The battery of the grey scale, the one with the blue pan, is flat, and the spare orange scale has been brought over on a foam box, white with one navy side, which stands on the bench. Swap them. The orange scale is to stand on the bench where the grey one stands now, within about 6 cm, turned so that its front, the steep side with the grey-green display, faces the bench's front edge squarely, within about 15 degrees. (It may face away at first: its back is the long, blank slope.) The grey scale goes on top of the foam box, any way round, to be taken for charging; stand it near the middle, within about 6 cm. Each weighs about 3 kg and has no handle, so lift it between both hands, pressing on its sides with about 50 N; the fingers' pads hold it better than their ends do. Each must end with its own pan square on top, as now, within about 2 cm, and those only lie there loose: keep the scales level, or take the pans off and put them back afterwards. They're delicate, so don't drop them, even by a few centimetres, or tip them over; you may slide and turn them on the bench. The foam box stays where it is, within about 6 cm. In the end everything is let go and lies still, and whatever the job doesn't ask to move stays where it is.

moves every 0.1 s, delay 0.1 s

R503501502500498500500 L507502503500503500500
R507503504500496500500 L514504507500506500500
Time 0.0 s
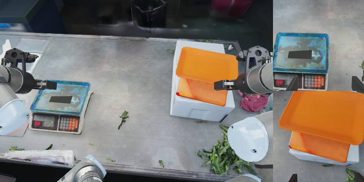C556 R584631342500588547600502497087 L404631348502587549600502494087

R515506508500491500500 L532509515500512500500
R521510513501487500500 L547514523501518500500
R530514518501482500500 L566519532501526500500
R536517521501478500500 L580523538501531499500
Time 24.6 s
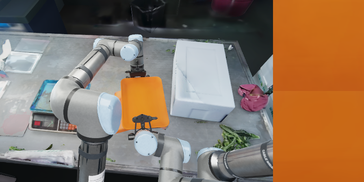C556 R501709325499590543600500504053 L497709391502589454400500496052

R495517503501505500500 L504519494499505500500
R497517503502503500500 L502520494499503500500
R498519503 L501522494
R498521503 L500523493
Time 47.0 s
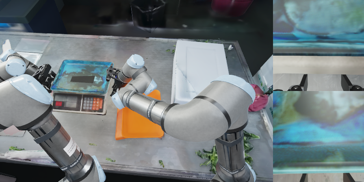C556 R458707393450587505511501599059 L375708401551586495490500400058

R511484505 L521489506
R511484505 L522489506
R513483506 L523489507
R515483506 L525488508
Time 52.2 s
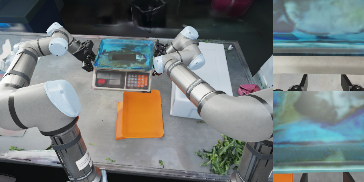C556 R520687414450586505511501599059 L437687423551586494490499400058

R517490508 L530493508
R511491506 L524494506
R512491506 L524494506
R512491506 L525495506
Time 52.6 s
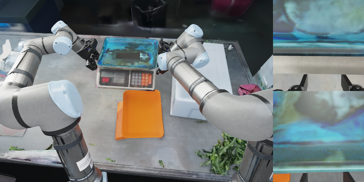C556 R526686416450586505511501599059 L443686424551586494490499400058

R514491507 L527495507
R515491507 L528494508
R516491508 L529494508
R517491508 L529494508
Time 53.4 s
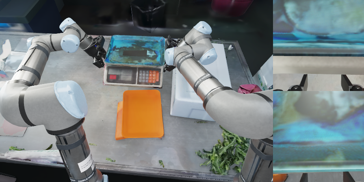C556 R536684419450586505511501599059 L453684428551586494490499400058

R512492505 L525495505
R514492505 L527494505
R516492506 L529494506
R517492506 L530494506
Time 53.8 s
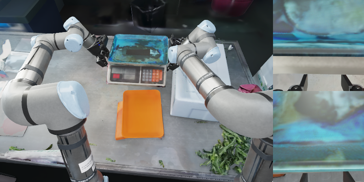C556 R540684420450586505511501599059 L457684429551586494490499400058

R517492506 L530494506
R517492506 L531494506
R517492506 L531494506
R512492505 L525495505
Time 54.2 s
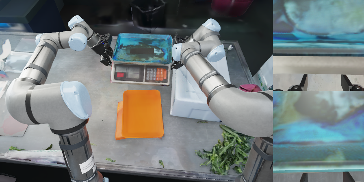C556 R546683422450586505511501599059 L463683430551586494490499400058

R512492504 L526495504
R512492504 L526495503
R514492503 L528494503
R516492503 L530494503
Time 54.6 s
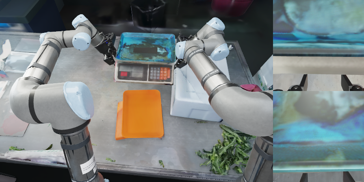C556 R551682423450586505511501599059 L468682431550586494490499400058

R517492503 L531494503
R517492503 L531494503
R518492503 L531494503
R518492504 L531494503
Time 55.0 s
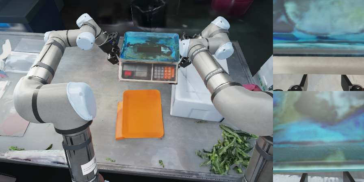C556 R557682423450586505511501599059 L474682432550586494490499400058

R512493503 L526494503
R512493503 L526495502
R513493502 L526495502
R514493501 L528494501
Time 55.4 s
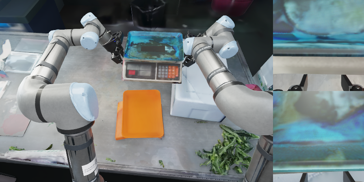C556 R561681424450586505511501599059 L478681432550586494490499400058

R516493501 L530494501
R517493501 L531494500
R517493501 L531494500
R518493501 L532494500
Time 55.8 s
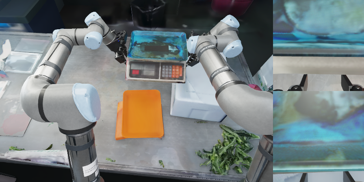C556 R567681424450586505511501599059 L484681432550586494490499400058

R518493500 L532494500
R512493501 L526495500
R512493500 L526495500
R512493499 L526494499
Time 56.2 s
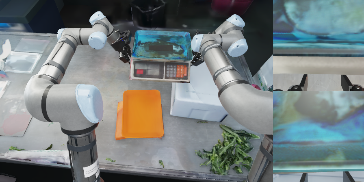C556 R572680424450586505511501599059 L489680432550586494490499400058

R514493499 L528494499
R516493498 L530494499
R517493498 L531494498
R517493498 L531494498
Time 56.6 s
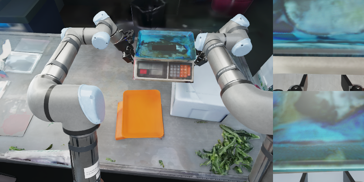C556 R577680423450586505511501599059 L494680432550586494490499400058

R517493498 L531494498
R517493498 L531494498
R512494499 L526494499
R512494499 L526494499501501499500
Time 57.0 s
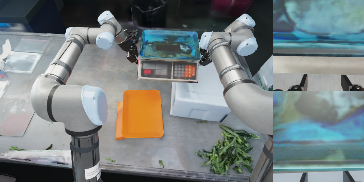C556 R583679422450586505511501599059 L500679431550586494490499400058

R512494499501500501500 L526494499
R514494498 L528494499501502499500
R516494497501501501500 L530495498
R517494497 L531495498
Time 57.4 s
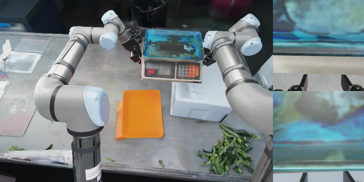C556 R588679422450586505512501599059 L505679431550586494490499401058

R517494496 L531495498
R518493497 L531495498501502499500
R518493497501501501500 L531494498
R512494498 L526495499
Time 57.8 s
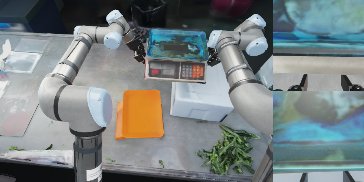C556 R594678420450586506513501599059 L511678431550586494488499401058

R513494497 L525495498
R513495497 L526495498500502499500
R515494497 L528495498
R517494496501500501500 L529495498
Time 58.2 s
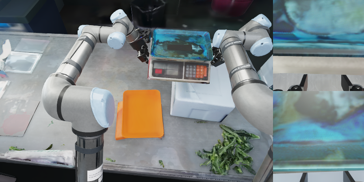C556 R598678419450586506514501599059 L515678431550586493488499401058

R517494496 L530495497500502499500
R518494496501501501500 L530495497
R518495496 L531495497501502499500
R518495496 L531495497
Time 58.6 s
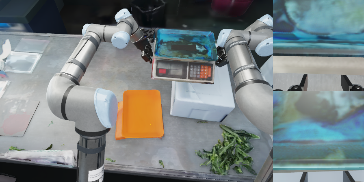C556 R604677418450586507515501599059 L521678431550586493487499401058

R513495497 L525495498
R513495497 L525495497500502499500
R513495497501500501500 L526495497
R515495497 L527495496
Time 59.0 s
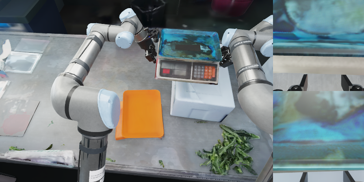C556 R609677417450586507515501599059 L526677430550586492486499401058

R517495497501501501500 L529495496
R518495497 L530495496501502499500
R518495497 L531495496
R518495496 L531496496
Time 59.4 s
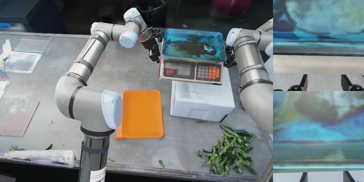C556 R614677416450586508517501599059 L532677430550586492485499401058

R518495496 L531496495
R513495497 L525496496
R513495498 L525496496
R513496498 L526496495
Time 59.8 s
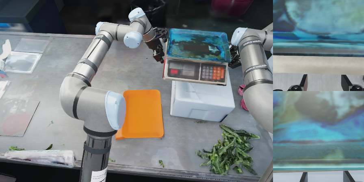C556 R619677415450586508517501599059 L537677429550586492484500401058

R515496498 L527497495
R517497498 L529497494
R518497498 L530497494
R519497498 L531497494
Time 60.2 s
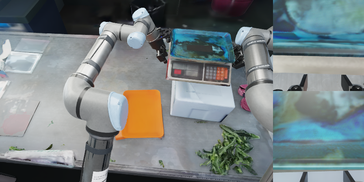C556 R625677414450586508517501599059 L543677428550586492484500401058

R519497498 L531497495
R519497498500500501500 L531497495
R514497499 L525497495
R513498499 L524498495
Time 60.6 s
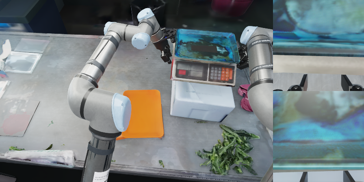C556 R630677413450586508517501599059 L548677428550586492484500401058

R512499500 L523498495
R511499500 L522499496
R507503501 L518502497
R503505501 L514505497
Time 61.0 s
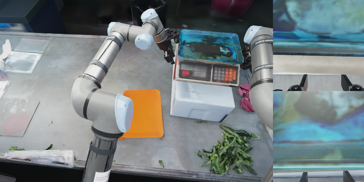C556 R634677412449586508517501598059 L552677427550586492484500401058

R499508502 L510508498
R497508502 L508509498
R496510502 L507510498
R495509502 L506510498
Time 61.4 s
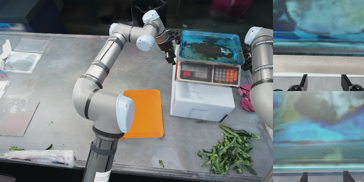C556 R635680412450586508517501598059 L553680427550586492484500401058

R495508502 L506508498
R495507502 L506508498
R495507502 L506507498
R495506502 L506506498
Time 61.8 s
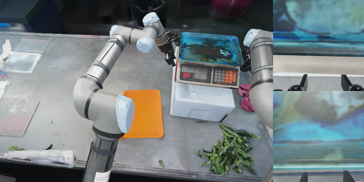C556 R635682412450586508517501598059 L553682427550586492484500401058

R495505502 L506505498
R495504502 L506504498
R495503502 L506503498
R494503502 L506503498
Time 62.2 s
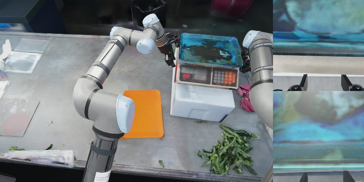C556 R635684412450586508517501598059 L553684427550586492484500401058

R494503502 L506503498
R494503502 L506503498
R494502502 L506502498
R494502502 L506502498
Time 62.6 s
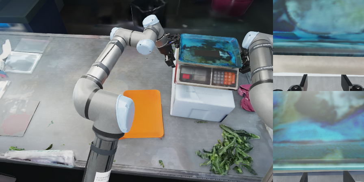C556 R635685412450586508517501598059 L553685427550586492484500401058

R494502502 L506502498
R494502502 L506502498
R494502502 L506502498
R494502502 L506502498
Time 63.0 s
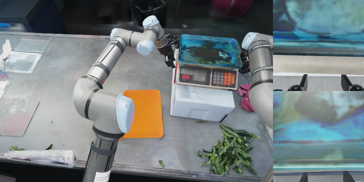C556 R635686412450586508517501598059 L553686427550586492484500401058

R495502502 L506502498
R495501502 L506501498
R495500502 L506500498
R494499502 L506499498
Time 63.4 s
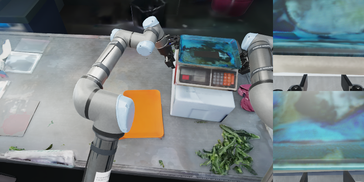C556 R635687412450586508517501598059 L553687427550586492484500401058

R494499502 L506499498
R494498502 L506498498
R494498502 L506498498
R494498502 L506498498
R494498502 L506498498
R494498502 L506498498
R494497502 L506498498
R494497502 L506498498
R494497502 L506497498
R495497502 L505497498
R496496502 L504497499
R498496502 L503496499
R499495501 L501495499
R502494501 L499494500
R504493501 L496493500
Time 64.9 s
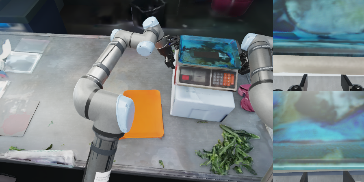C556 R635687412449586508517501599059 L553687427550586492484500401058

R507492500 L492492501
R510492500 L489491502
R512487499 L486486503
R515483498 L484483503
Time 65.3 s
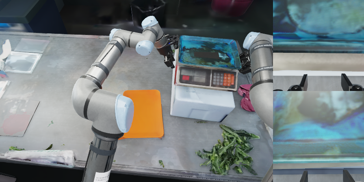C556 R637685412449586508517501599058 L552685427551586492483500401058

R521473497 L479472505
R525463496 L475462506
R527454495 L472455505
R527448494500498499500 L469451503500498500500
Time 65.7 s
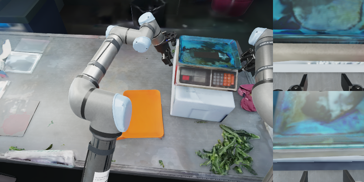C556 R642678411449585508517501599058 L547679428550586492483500401058

R514441492500494499500 L468458492500491500500
R501435491499489498500 L468465482500485500500
R476434490499484497500 L467477464500478500500
R455435489498480497500 L467488451500473500500
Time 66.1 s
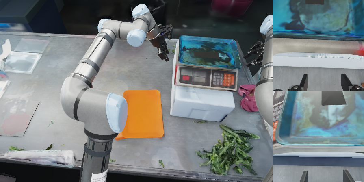C556 R645664410449586505512501599058 L540669425551586496491500400058

R431443490499478497500 L468499439500471500500
R416451490499477497500 L469507430500469500500
R404460490499477497500 L471514426500470500500
R397469491500477497500 L474518424500471500500
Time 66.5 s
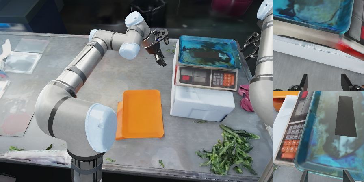C556 R629651407451587495493502600058 L533668411550586508516500401058

R393480491499477498500 L476520424500473499500
R391487491500478498500 L477521425500474499500
R390493491500478499500 L478521426500475500500
R390498492500478499500 L479521426500475500500
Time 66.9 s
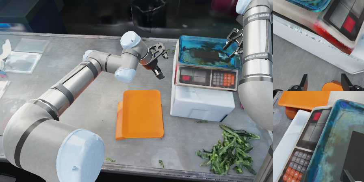C556 R603646405455588486475503597058 L527673392548586519537500407058

R390504492500477499500 L479520426500475500500
R390508493500477499500 L479520426500475500500
R390514493500476499500 L478519426500475500500
R390518494500476500500 L477519426500475500500
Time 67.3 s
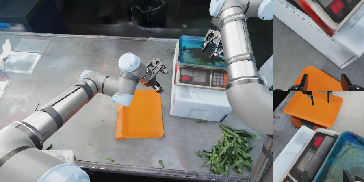C556 R577647403458588477457503590058 L523677374543586529556500417058

R392525495500474500495 L476519425500474500495
R393531496500474500495 L476519424500474500495
R397539498500472501494 L475521422500473500494
R399546500500471501490 L475522421500473500490
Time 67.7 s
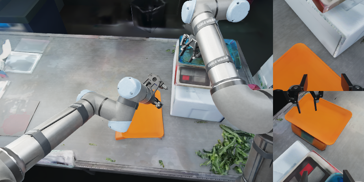C556 R552653402464588469439503579054 L518682356536586537572500431054

R405556503499470501500 L474524421501472500500
R409563506499469502500 L473526421501472500500
R417572509499468502500 L473530423501472500500
R423578512498467502500 L473533424501472500500
